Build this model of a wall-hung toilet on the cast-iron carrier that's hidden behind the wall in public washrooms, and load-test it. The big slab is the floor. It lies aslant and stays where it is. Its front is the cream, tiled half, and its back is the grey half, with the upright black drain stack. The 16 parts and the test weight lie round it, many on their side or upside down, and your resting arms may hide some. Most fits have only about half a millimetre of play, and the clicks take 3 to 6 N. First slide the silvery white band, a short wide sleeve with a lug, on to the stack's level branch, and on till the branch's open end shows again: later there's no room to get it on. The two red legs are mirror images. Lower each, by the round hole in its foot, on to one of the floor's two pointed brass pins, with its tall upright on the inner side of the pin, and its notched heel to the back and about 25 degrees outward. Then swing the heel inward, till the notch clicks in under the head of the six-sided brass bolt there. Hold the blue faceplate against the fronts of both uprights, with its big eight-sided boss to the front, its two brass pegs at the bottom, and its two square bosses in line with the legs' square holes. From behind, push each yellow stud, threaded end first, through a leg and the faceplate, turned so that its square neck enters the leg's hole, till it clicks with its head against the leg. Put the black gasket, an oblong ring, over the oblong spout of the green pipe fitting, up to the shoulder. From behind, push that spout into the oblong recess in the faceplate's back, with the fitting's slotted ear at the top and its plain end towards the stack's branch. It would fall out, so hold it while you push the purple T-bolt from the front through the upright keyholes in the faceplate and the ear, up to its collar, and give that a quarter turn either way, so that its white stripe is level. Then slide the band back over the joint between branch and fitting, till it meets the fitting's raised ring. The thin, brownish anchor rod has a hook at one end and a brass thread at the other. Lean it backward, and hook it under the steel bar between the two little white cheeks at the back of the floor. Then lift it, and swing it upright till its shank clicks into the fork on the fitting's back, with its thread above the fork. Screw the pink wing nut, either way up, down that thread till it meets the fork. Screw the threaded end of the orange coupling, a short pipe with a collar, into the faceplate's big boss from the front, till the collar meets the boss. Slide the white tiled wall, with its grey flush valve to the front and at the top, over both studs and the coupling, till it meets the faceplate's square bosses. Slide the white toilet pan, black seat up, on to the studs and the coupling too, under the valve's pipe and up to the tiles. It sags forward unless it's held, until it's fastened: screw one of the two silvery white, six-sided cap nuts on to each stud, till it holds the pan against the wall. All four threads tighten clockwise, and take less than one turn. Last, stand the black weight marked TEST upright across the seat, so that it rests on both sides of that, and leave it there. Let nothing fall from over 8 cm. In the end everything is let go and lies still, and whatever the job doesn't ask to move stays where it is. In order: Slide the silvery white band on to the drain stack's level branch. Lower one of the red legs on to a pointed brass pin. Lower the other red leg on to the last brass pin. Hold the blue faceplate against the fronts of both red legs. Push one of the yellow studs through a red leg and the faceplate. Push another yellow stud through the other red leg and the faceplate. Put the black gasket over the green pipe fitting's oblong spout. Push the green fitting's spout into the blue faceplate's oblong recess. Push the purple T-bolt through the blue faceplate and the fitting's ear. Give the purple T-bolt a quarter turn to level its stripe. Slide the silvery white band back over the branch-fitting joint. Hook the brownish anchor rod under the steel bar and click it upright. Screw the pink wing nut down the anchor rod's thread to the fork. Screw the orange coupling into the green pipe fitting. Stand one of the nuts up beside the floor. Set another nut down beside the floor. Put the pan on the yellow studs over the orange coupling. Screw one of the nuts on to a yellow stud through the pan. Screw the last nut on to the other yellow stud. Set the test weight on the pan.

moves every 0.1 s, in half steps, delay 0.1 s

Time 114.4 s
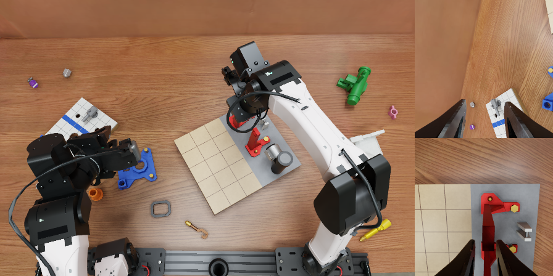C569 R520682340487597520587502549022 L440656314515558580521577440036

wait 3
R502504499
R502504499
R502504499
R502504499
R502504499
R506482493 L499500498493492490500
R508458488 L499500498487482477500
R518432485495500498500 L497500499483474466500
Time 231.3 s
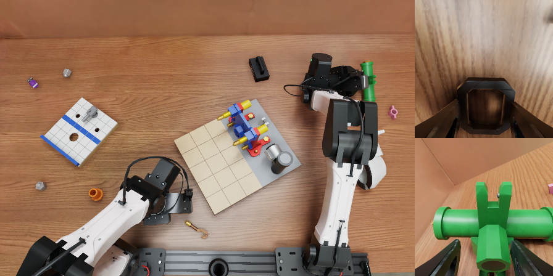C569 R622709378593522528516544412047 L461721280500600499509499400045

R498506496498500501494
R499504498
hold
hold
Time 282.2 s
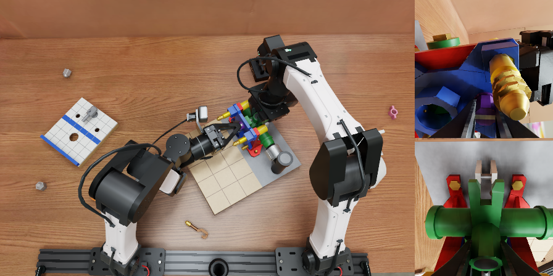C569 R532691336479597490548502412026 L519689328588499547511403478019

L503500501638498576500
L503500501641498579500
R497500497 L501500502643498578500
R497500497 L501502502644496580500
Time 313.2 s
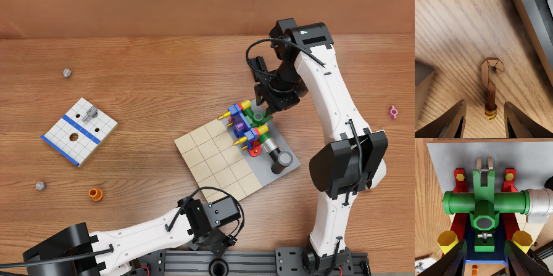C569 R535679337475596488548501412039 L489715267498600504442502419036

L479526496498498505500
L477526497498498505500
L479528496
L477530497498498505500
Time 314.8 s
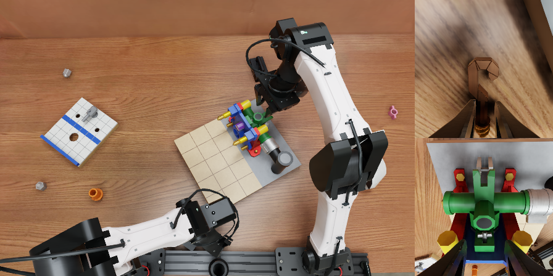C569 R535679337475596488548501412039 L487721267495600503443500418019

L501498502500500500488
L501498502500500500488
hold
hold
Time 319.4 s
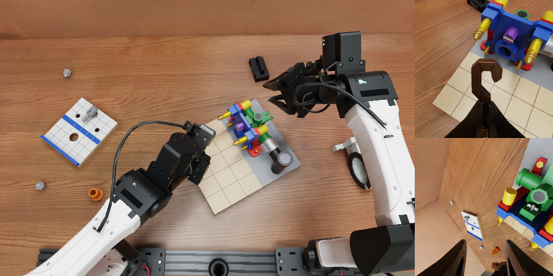C569 R533656338440570537545569443039 L491677310540570559583499445007

R498488495504494505500 L496482515504490494494
R500488496504496505500 L495482513505492496494
R501488497503496503500 L497482512505494498494
R501490497 L498484510505494498494
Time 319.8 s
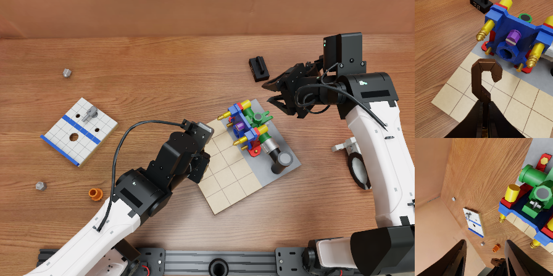C569 R533655338437569537545570445039 L491676311540570559585497447007

R501492497 L497488508
R501492497 L497494503
R501492497 L499496503
R500494500
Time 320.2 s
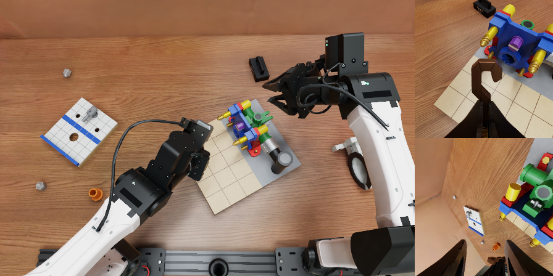C569 R533655337436568536545571446039 L491675312539569562586497449007

R501496502
R501496502
R501496502
R501496502
R499496503
R499496503
R499496503
R499496503
hold
R494486501515498509500 L505486515501490488494
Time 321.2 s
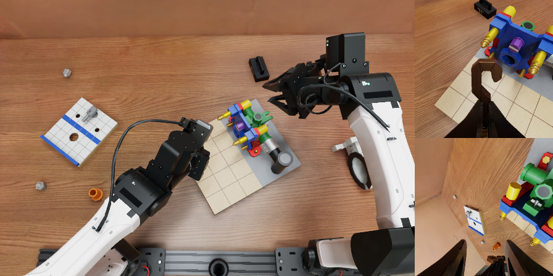C569 R533654337436568536545571446039 L491675312539568562586497449007

R489474500527494516500 L510472531502480475494
R484474490530490522500 L512466541500472467494
R481486482525488526500 L510472542495468465494
R474498486521486528500 L510478542493468461494
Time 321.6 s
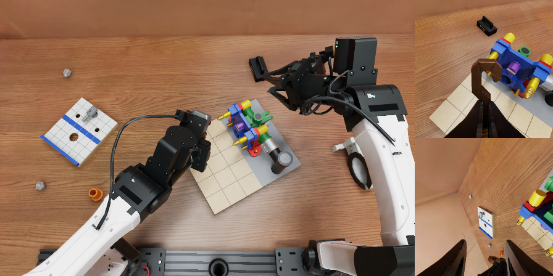C569 R532646340431554548541584465039 L493669317542560568589487457007

R467504486519486529500 L511476543494468459494
R464508488517486528500 L510478542494468459494
R464514488514486527500 L510478542493468459494
R460520490510486526500 L507480541494470457494
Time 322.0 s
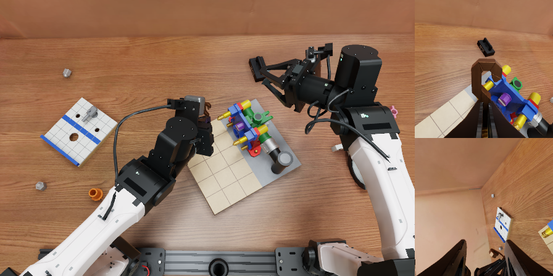C569 R528641341422532554531594489039 L496663324543550575590467471007

R459528492507486525500 L507480541494470457494
R454534495506486524500 L507484539493472455494
R453538499504486523500 L508484538493472455494
R464550499490490516500 L509486535493474455494
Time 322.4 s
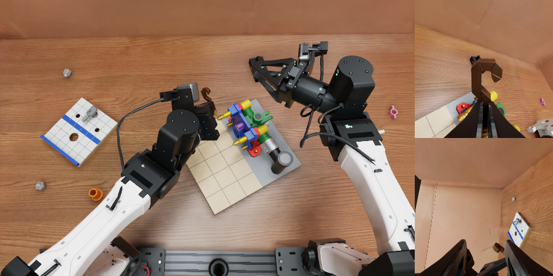C569 R523636343416510553519597512039 L498658331543539581582446483007

R478562499477492508500 L513486534495476454494
R488556497477496504500 L512488532495478454494
R489546496483496501500 L513490529495478454494
R489544496485496500500 L512492527494480452494
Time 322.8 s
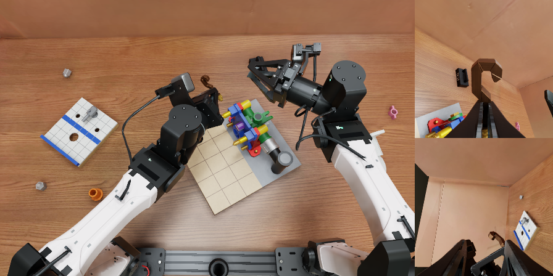C569 R520637343414507551515598512039 L501653337541527587568427491007

R490544498485498500500 L512494527494480452494
R491538500487498501500 L511496524494482452494
R494526501491498500500 L511498524494484452494
R498512501 L510506513494490468494
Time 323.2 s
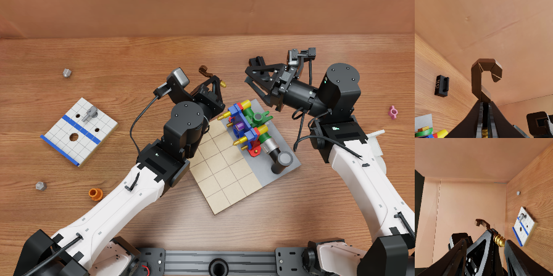C569 R519642343413510549514599506039 L502648342537516592547412496007

L511510510494490468494
L513506509496490467494
L514512507497494473494
L514518507495494469494
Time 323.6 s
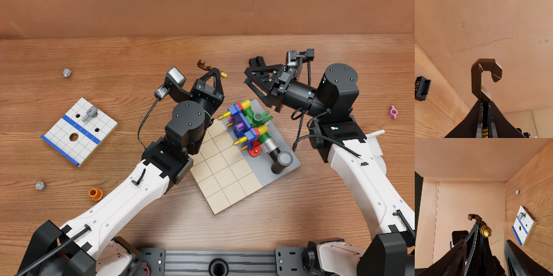C569 R519643343413510549514599505039 L502645345533507594529404497007

L516516506497494464494
L515526504493496475494
L514534502491496471494
L514530502495494465494
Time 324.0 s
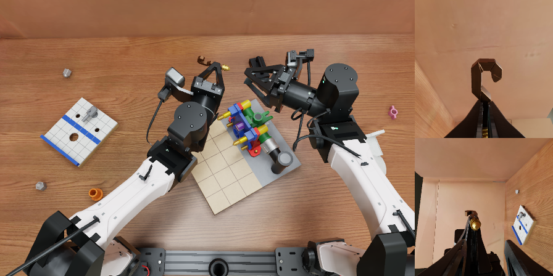C569 R519643343413510549514599505039 L503642347530498595510401495007

L515532500496494458494
L513544499494496459494
L509554496488498474494
L509560496485500491494
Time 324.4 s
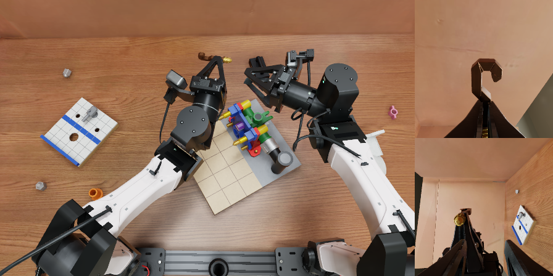C569 R519643343413510549514599505039 L504638348525486596488401489007

L512556492487502499494
L514552492489504505494
L516552491490504507494
L516552493490504507494
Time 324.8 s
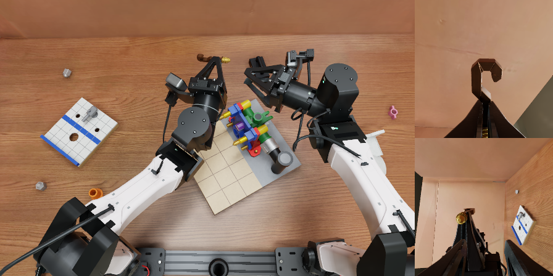C569 R519643343413510549515599505039 L504640348523486596481402491007

L513542494492504506494
L505524498495502504494
L503508497
L504504498
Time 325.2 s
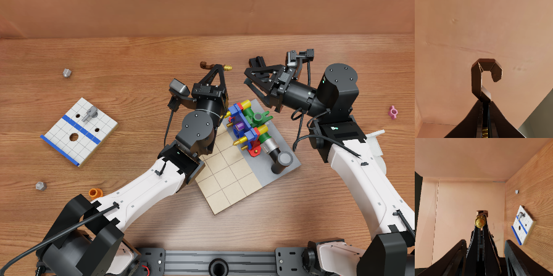C569 R519643343413510549515599505039 L505645347524491597483402495007

hold
hold
hold
R483494506502502499500
R470492511504502498500
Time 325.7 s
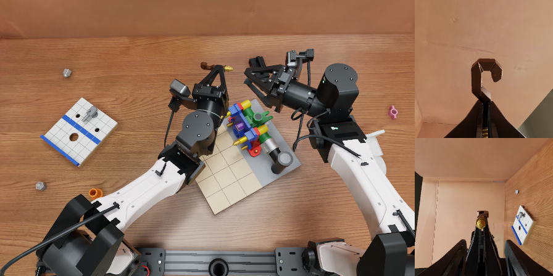C569 R519643342413510548515599505039 L506645347525491597484402495007

R471492518505504496500
R479490527505508498500
R483480530508508499500
R485478529509508500500
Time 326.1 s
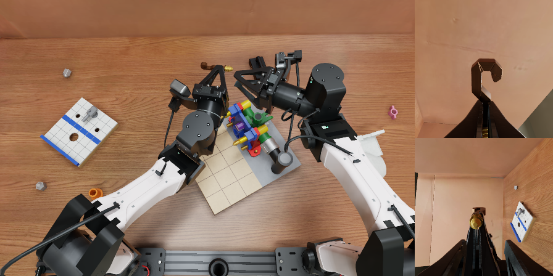C569 R513646342412512546516599504039 L506645347525491597484401495007

R488476527509508500500
R493476523507508501500
R493476523507506501500
R491476524507506501500
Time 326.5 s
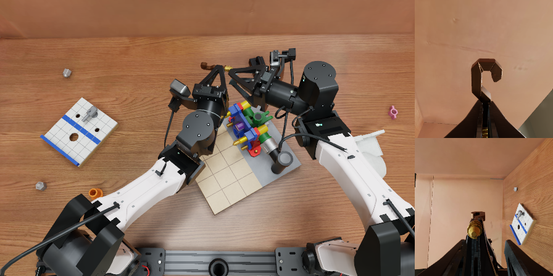C569 R510646344413513547517599504039 L506646347525491597484401495007

R489476525507506501500
R493476523507506501500
R497474519507506501500
R501474517508506503500
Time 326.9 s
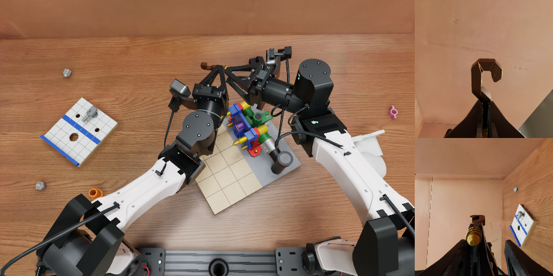C569 R509646345413513547517598504039 L506646347525491597484401495007

R502474514508506503500
R502476514507504501500
R502480514505504502486
R501482513503504503486
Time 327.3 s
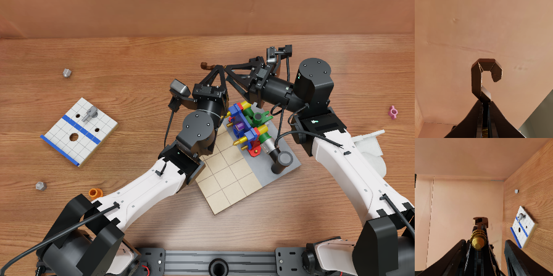C569 R508645346413512548517598506036 L506646347525491597484401495007

R503490507503504501493
R502494504
R501496502
R500496500
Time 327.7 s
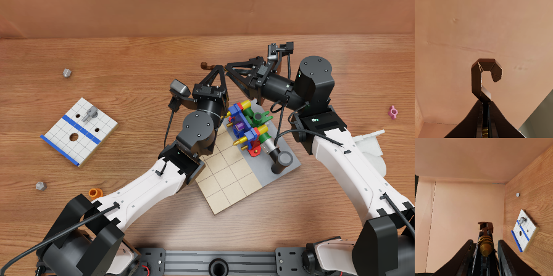C569 R509644347414511549517598507026 L506646347525491597484401495007

R500498500498500501486
R500498500498500501486
R499498498500500500493
hold
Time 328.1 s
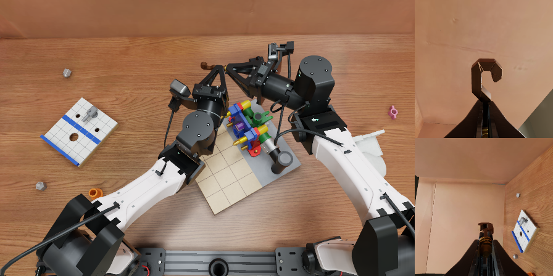C569 R509643347414511550517598507014 L506645347524491597484401495007

hold
hold
R499498498500498500486
R499498498500498500486
R499496498500498500487
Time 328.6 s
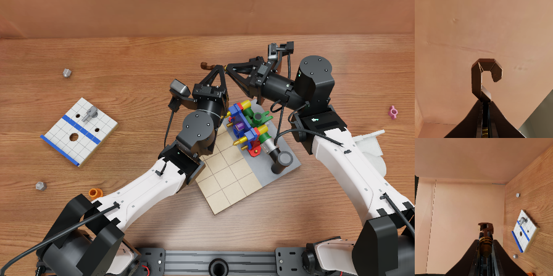C569 R509643347414511550517598507014 L506646347524491597484401495007

hold
hold
hold
hold
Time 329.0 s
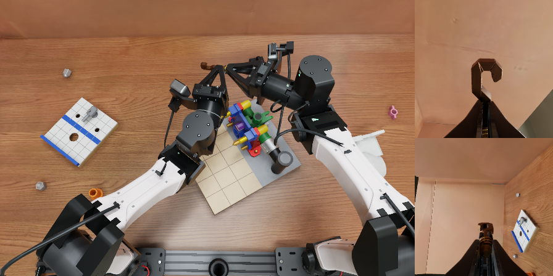C569 R509643347414511550517598506014 L506646347524491597484401495007

hold
hold
L500500500500500500516
L500498500500500500516
L500500500500500500512
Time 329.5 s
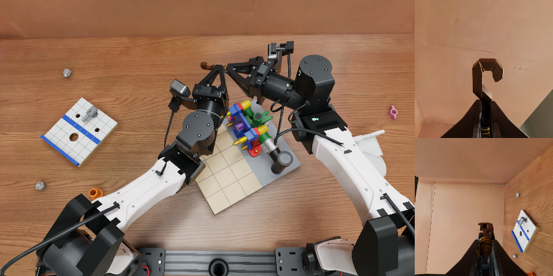C569 R509643348414511550517598507014 L506646347524491597484401495016

R502508499
R502508499
R501510497
R499510498 L495500485
R499508498 L492500473
R502508499 L491502467
